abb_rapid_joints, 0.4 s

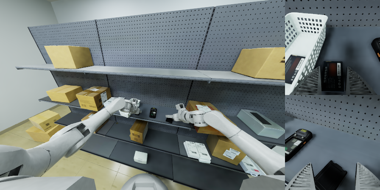R joints -67 -49 -10 -118 66 -52 -27, 495 -261 57, 77 11 -63, 18 -98 4, 97. L joints 32 27 42 -87 -66 52 32, 592 73 26, 68 -20 -71, -28 -96 0, 57. Base. Camera -106 26 592, 89 0 -46, 0 -100 0
T_ROB_R: MoveAbsJ [-67.0,-48.8,-9.6,-118.3,65.8,-51.8,-27.3], vmax, fine, tool0;
T_ROB_R: g_MoveTo 96.9;
T_ROB_L: MoveAbsJ [31.8,26.7,42.0,-87.1,-65.9,52.1,32.1], vmax, fine, tool0;
T_ROB_L: g_MoveTo 56.7;
Set_base [0.0,0.0,0.0];

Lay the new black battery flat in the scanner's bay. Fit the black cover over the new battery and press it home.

T_ROB_R: MoveAbsJ [-67.3,-33.6,-11.9,-120.6,66.9,-51.9,-52.9], vmax, fine, tool0;
T_ROB_R: g_MoveTo 98.5;
T_ROB_L: g_MoveTo 57.9;
Set_base [0.0,0.1,0.0];
